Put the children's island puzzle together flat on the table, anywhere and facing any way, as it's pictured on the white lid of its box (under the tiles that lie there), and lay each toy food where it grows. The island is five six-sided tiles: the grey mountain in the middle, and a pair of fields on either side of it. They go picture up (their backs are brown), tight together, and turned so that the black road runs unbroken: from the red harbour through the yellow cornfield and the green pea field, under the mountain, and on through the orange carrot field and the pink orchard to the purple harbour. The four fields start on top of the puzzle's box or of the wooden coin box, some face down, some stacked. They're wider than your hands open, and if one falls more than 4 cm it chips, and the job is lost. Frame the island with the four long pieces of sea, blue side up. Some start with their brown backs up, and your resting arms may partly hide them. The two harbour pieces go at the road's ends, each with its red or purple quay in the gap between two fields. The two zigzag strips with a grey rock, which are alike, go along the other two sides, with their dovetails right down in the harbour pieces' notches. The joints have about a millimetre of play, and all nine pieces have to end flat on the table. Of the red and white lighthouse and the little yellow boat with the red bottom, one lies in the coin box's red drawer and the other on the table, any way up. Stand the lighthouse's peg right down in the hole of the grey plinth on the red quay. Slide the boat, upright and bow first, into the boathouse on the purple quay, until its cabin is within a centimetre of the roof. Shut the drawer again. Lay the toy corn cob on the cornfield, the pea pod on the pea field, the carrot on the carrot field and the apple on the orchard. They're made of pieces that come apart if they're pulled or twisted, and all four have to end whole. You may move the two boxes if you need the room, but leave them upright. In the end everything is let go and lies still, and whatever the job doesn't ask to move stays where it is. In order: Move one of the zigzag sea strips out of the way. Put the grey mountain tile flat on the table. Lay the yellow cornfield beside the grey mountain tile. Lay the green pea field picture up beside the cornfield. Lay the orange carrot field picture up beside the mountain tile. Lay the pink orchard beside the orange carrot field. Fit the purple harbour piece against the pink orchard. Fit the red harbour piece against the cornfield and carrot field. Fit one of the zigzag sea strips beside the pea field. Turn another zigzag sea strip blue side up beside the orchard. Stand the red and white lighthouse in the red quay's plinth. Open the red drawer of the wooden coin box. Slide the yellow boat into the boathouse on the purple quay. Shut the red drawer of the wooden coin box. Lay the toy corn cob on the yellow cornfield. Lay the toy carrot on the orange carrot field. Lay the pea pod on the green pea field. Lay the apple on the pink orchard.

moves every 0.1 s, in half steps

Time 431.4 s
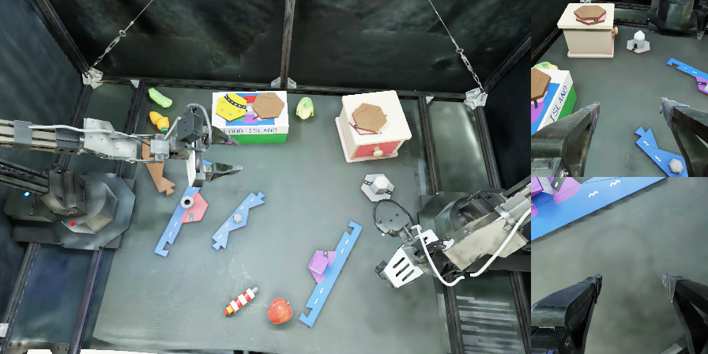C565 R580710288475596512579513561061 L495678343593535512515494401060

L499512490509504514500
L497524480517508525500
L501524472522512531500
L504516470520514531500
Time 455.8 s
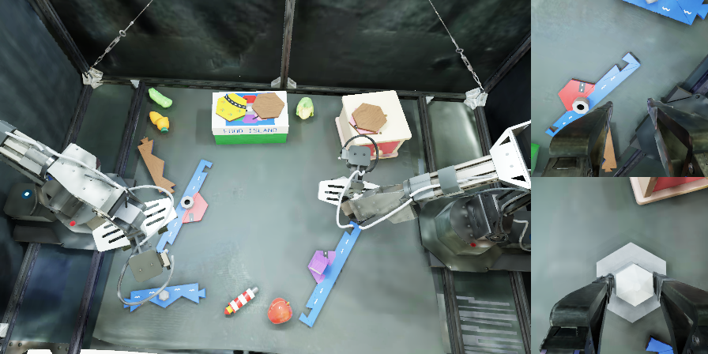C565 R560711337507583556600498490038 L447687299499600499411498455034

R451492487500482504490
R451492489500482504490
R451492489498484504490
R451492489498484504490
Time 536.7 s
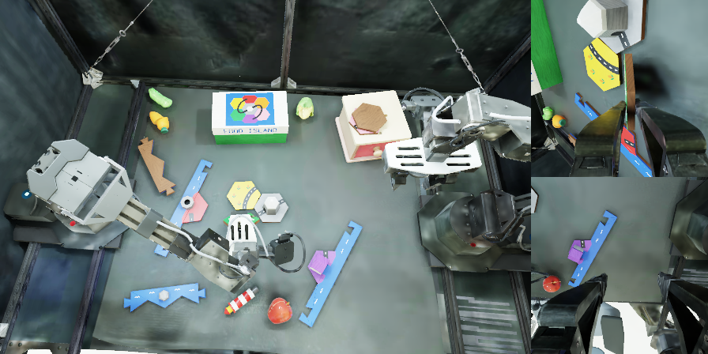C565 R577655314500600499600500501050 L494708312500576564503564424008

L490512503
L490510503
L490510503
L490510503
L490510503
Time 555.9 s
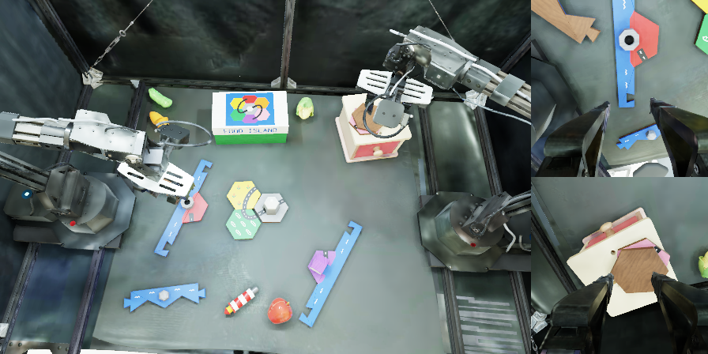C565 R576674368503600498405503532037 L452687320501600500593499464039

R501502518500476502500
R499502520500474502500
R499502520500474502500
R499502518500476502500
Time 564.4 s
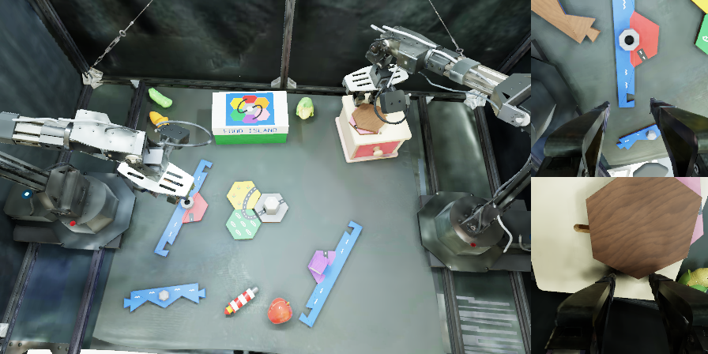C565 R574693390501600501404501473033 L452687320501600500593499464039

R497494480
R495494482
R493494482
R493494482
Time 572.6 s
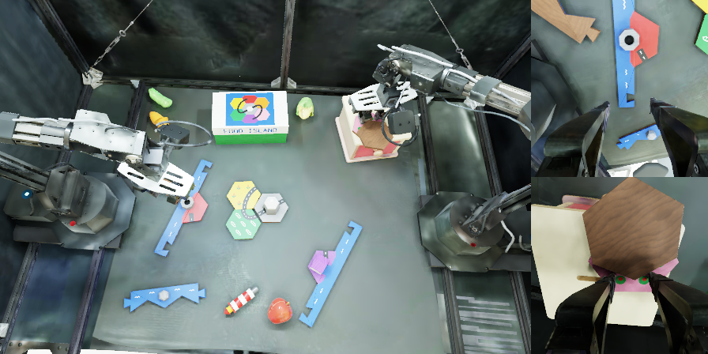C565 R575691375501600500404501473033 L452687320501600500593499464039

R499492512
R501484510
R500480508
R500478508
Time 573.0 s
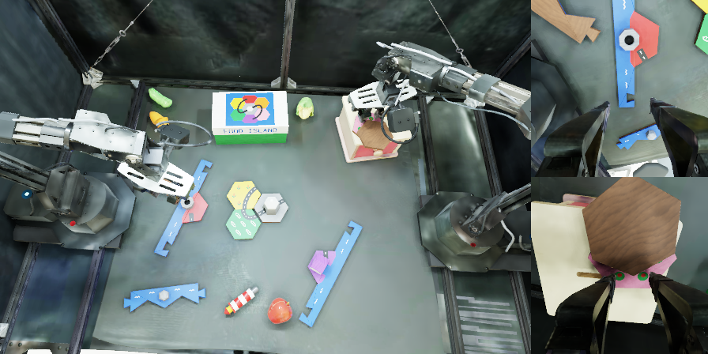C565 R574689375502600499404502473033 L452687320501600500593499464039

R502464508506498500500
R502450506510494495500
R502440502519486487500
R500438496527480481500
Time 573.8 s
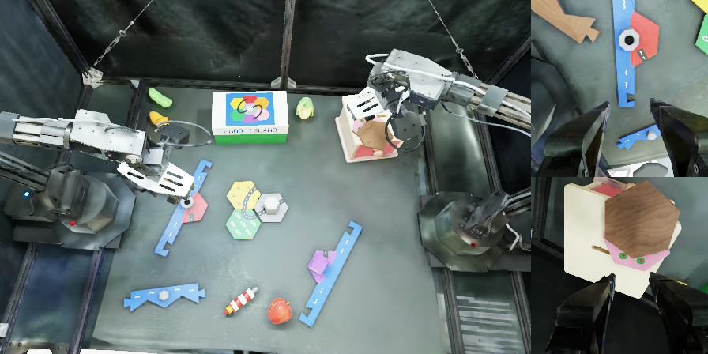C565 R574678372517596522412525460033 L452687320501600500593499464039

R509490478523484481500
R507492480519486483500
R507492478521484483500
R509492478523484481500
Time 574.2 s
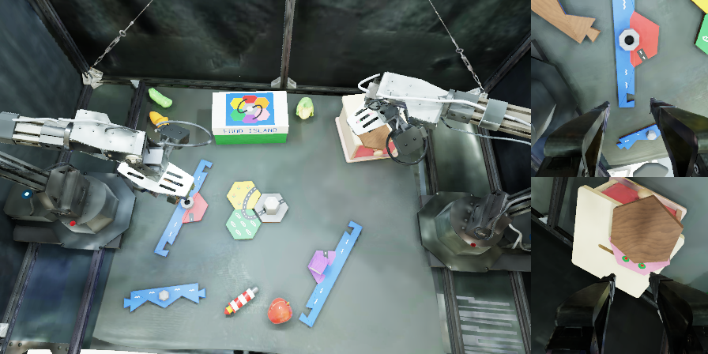C565 R575677367525590535419539456033 L452687320501600500593499464039

R507492482521484483500
R505494480521482481500
R507494480523482479500
R505494482519486483500
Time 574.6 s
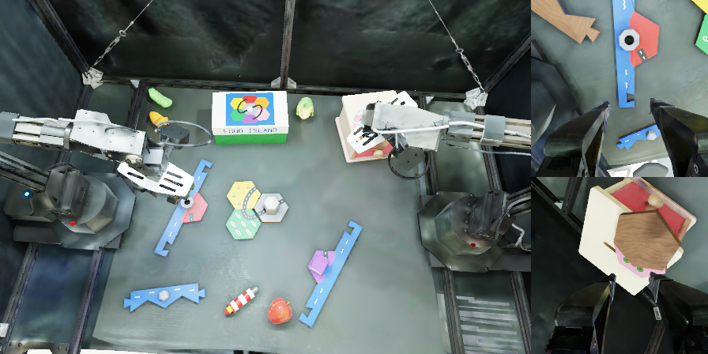C565 R575677363530582548429553454033 L452687320501600500593499464039

R505496480521484483505
R507496480523482481505
R507496482521484481500
R505496480521484481500
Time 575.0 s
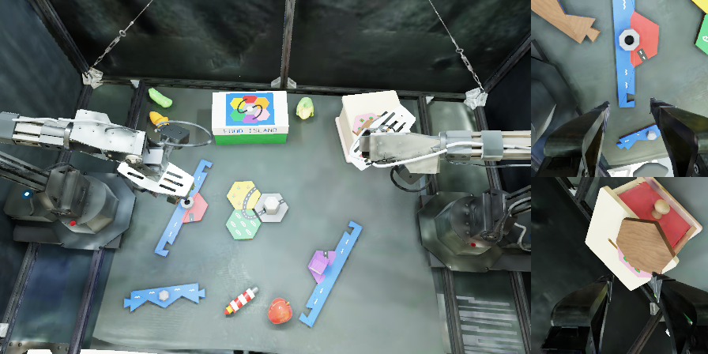C565 R575677358533573560439565455037 L452687320501600500593499464039

R505498480523482479500
R505500482519484481500
R503506482521484479500
R505508482523484477500
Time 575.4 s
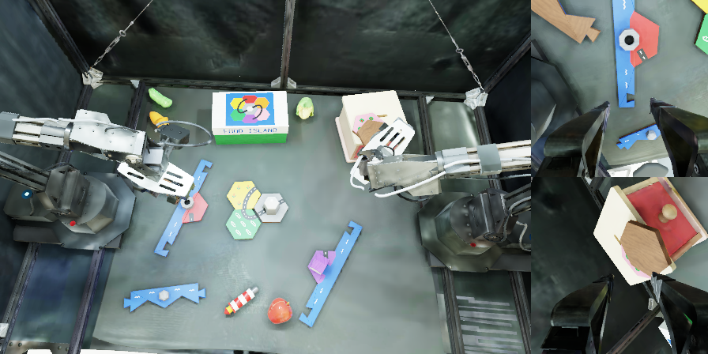C565 R576677354534561571451576458037 L452687320501600500593499464039

R503508482521484479500
R503512484521484479500
R503516488523484477500
R503516490521484479500
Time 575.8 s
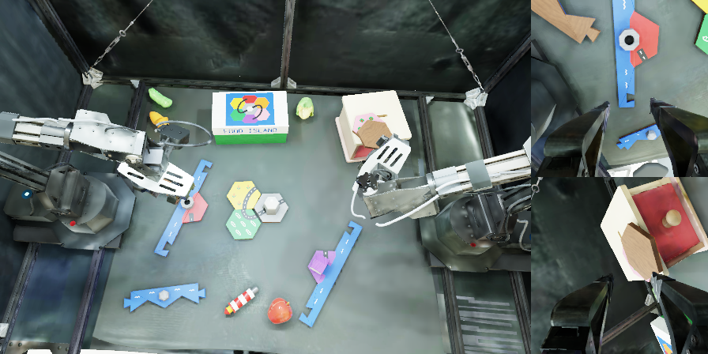C565 R576679351533548581463586464037 L452687320501600500593499464039

R502516494519484479500
R502518498519486481500
R504518500517486481500
R504516502515488483500
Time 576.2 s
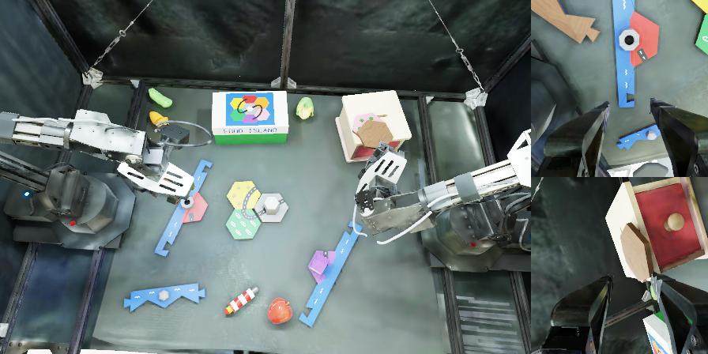C565 R576682349530538588474592470037 L452687320501600500593499464039

R502514502515488485500
R502512504515490485500
R502512504513490485500
R502510504511490485500
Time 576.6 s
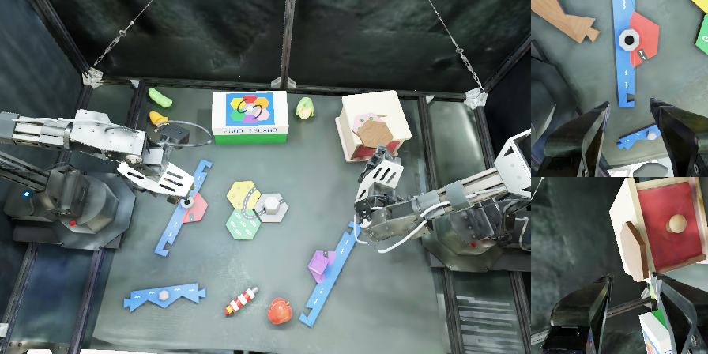C565 R575685349527529592481595475037 L452687320501600500593499464039

R504510504511492487500
R504510504509492487500
R504508504507494490500
R502506504507494490505
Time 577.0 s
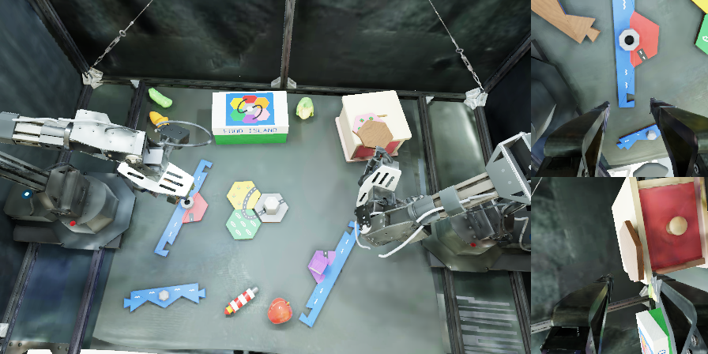C565 R575686349525525594486597478038 L452687320501600500593499464039

R504506504509494489505
R504508504509494489500
R504508504509494489500
R504506504509494489500
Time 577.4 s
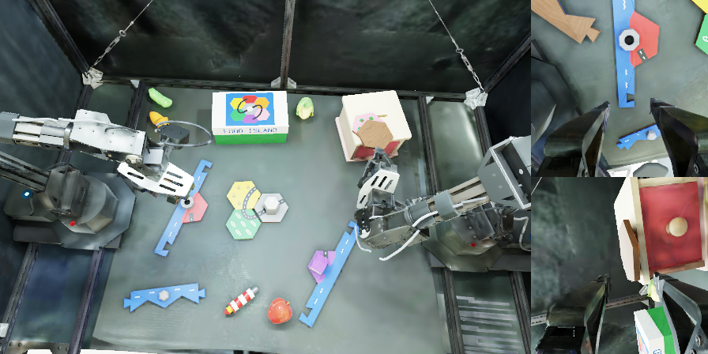C565 R575688350523520595490598482041 L452687320501600500593499464039

R502506504509492489500
R504506504507492490500
R504508504507494490500
R504508504509494489500
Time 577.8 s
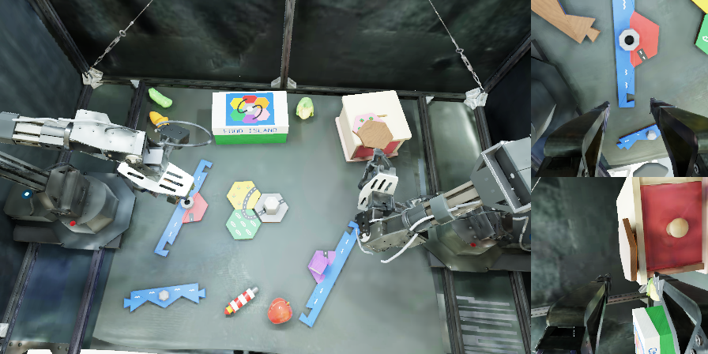C565 R575689350521516597494599485041 L452687320501600500593499464039

R504506504508494492500
R504502504506496492500
R504500504504498494500
R504498504502500494500
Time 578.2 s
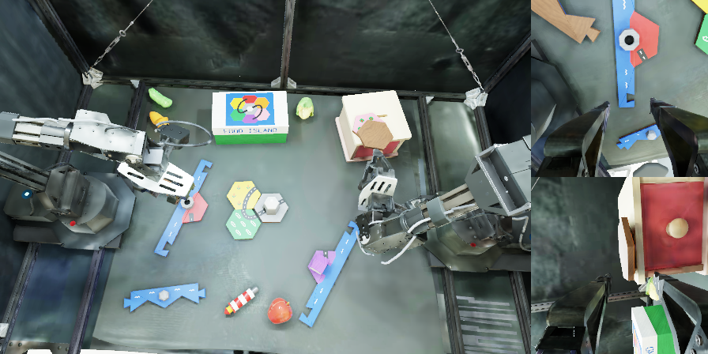C565 R575690350519513597495599487041 L452687320501600500593499464039

R504498504
R506498504502500494500
R504498504
R504500502
hold
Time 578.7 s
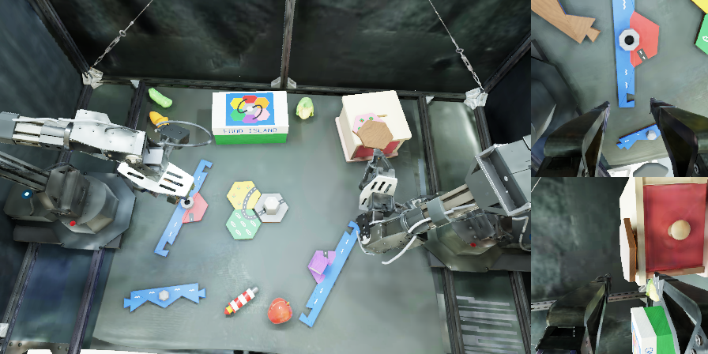C565 R575690350519513597497599488041 L452687320501600500593499464039

hold
R503502510
R503504516
R505504520
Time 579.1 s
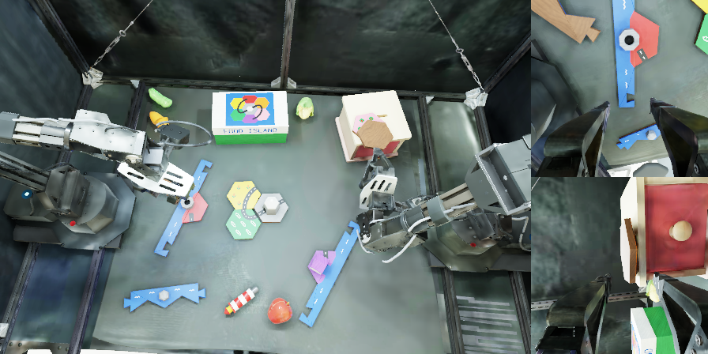C565 R576690351519512597498599488041 L452687320501600500593499464039

R505504520
R505504518
R503504514
R503504512
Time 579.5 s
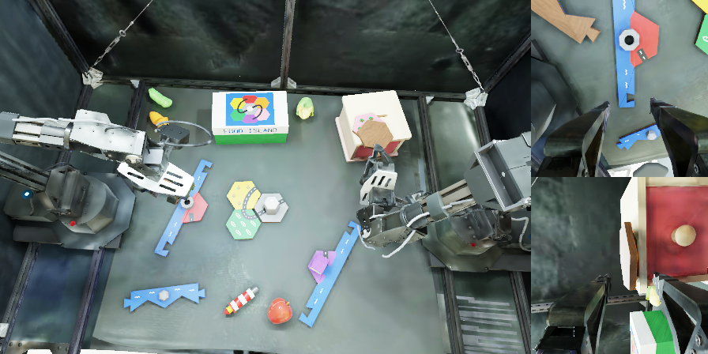C565 R576690354519512597499599488041 L452687320501600500593499464039

R503504512
R503502514
R503504514
R503502512
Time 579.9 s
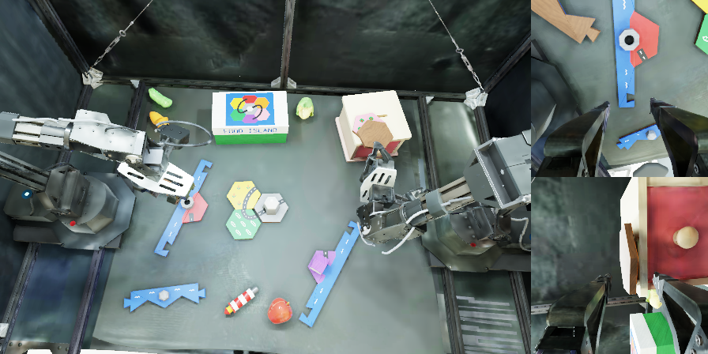C565 R577690356519512597499599488041 L452687320501600500593499464039

R503504512
R503504512
R503504510
R505502510
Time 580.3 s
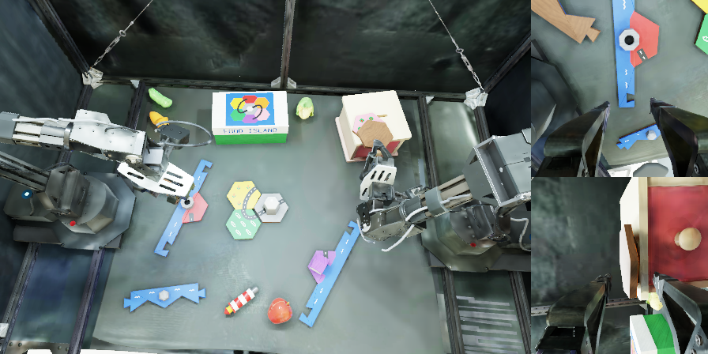C565 R577691357519512597499599488041 L452687320501600500593499464039

R503504510
R503502512
R503502512
R503502512
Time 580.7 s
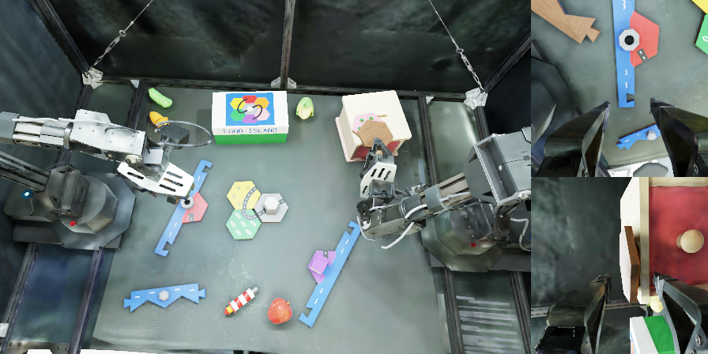C565 R577691359519512597499599488041 L452687320501600500593499464039

R503502510
R502502506
R502500504
hold
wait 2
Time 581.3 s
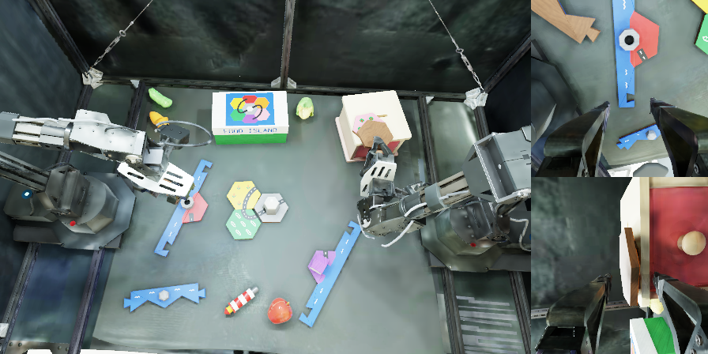C565 R577691360519512597499599488041 L452687320501600500593499464039

hold
hold
hold
R500500500500500502477
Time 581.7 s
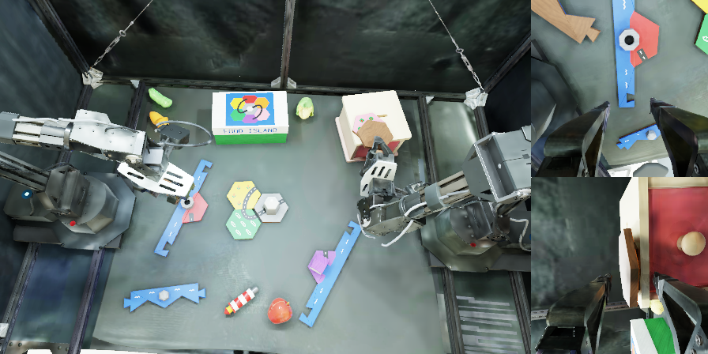C565 R578691360519512597498599488037 L452687320501600500593499464039

R500500500500500502477
R500500500500500500486
hold
hold
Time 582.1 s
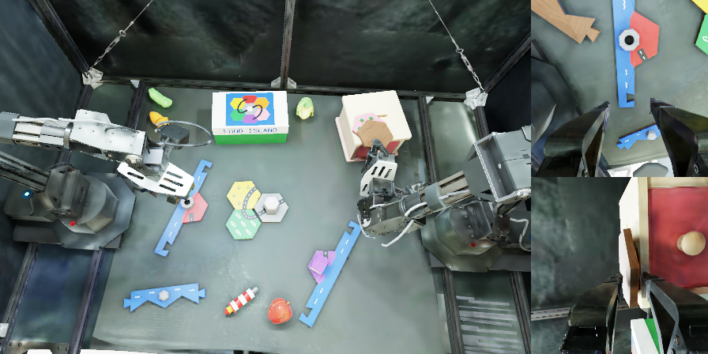C565 R578691360519512597498599488019 L452687320501600500593499464039

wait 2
R500496500500500500493
R500494500500500500493
R500492500500500500492
R500492500502500498495
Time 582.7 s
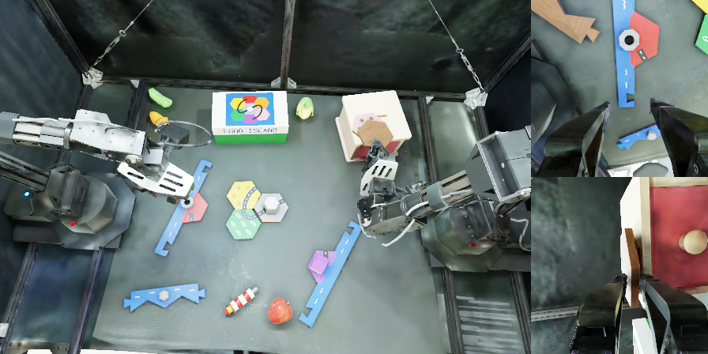C565 R578690360519513597497599488010 L452687320501600500593499464039

R500492500502500498490
R500492500500500498491
R500496500500500498492
R500502498498500498493
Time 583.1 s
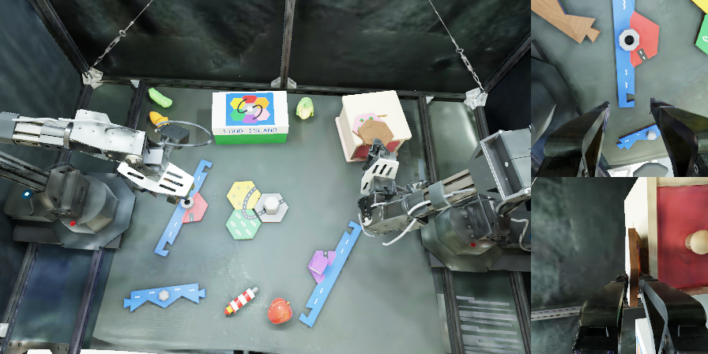C565 R578689360519512597497599489008 L452687320501600500593499464039

R500502498498500498493
hold
hold
hold
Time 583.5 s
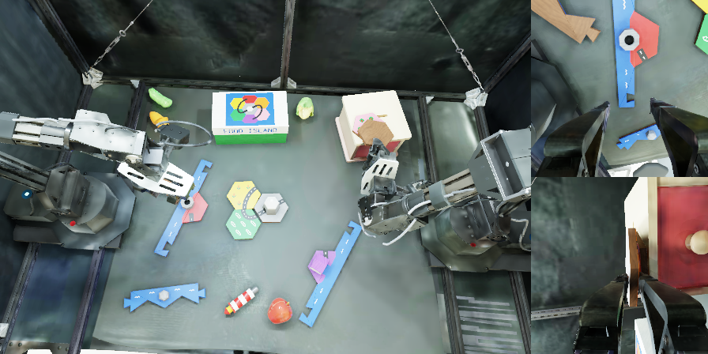C565 R578689360519512597497599488008 L452687320501600500593499464039

hold
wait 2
R498480498
R496460498
R486462495
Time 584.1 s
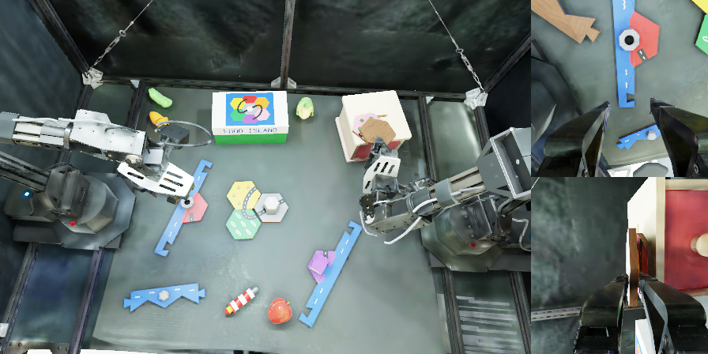C565 R578686360520513597499599487008 L452687320501600500593499464039

R473472489
R465482484
R463486482
R467490484
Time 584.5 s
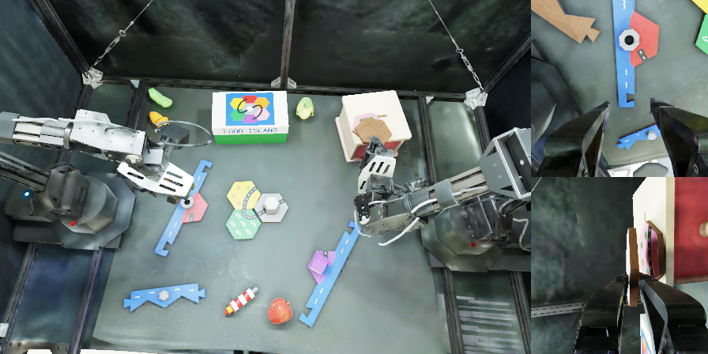C565 R574683358520514597498599487008 L452687320501600500593499464039

R465492484
R463494482
R461494482
R463494482
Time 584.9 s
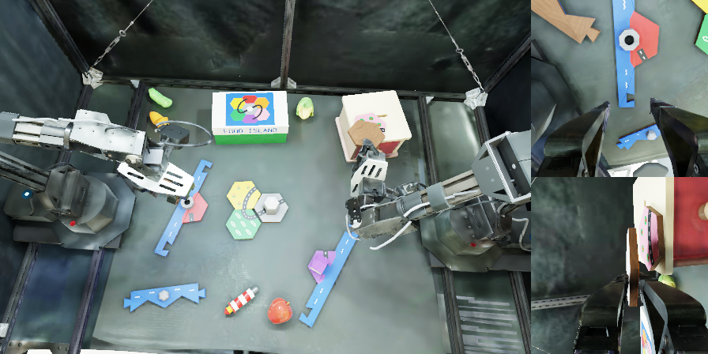C565 R569683355520514597498599487008 L452687320501600500593499464039

R465496484
R467496484
R469494486
R473494487
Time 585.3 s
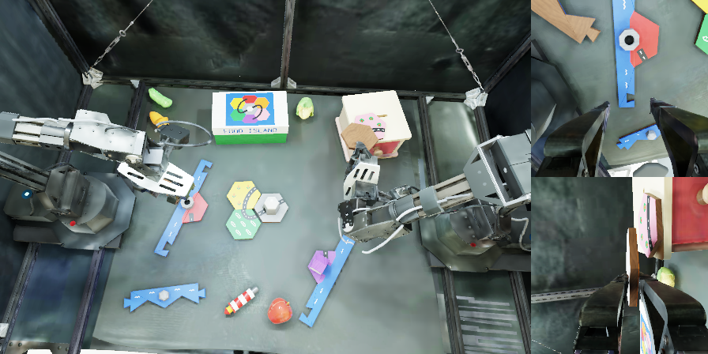C565 R565683354520514597498599487008 L452687320501600500593499464039

R475494487
R475496487
R475496487
R477496489
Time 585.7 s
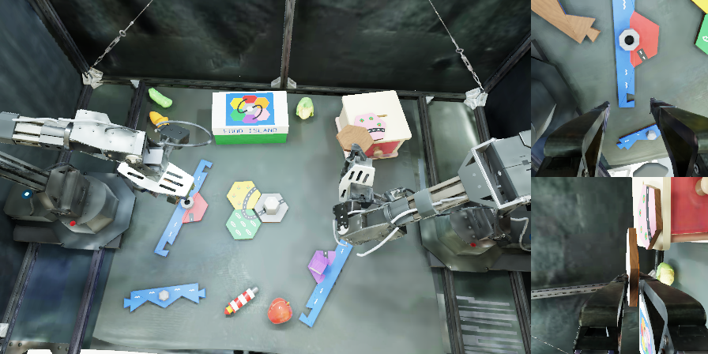C565 R562683352520514597498599487008 L452687320501600500593499464039

R479494489
R479494489
R481494489
R481496491
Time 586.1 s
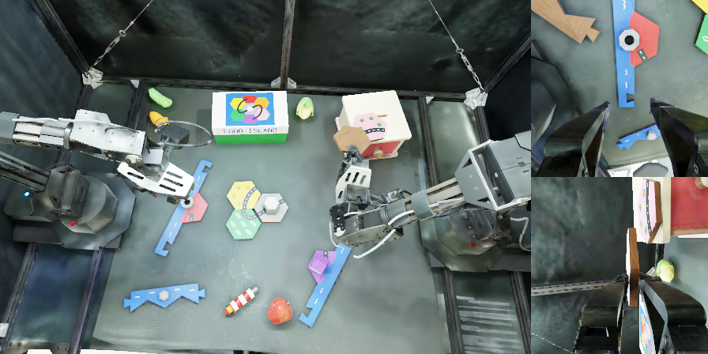C565 R560682351520513597498599487008 L452687320501600500593499464039

R483496491
R483496491
R483496491
R481496491
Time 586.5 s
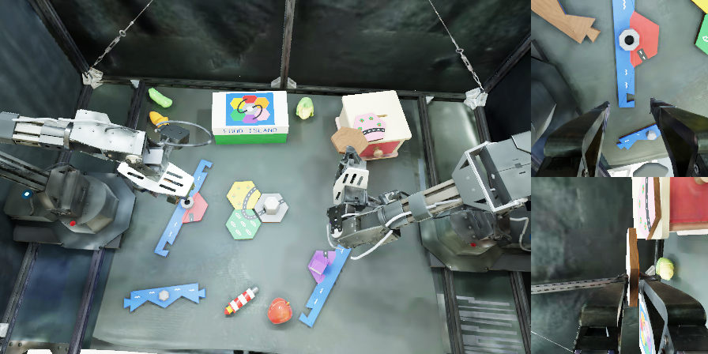C565 R559682351520513597498599487008 L452687320501600500593499464039

R483494491
R483494491
R483494491
R483496491
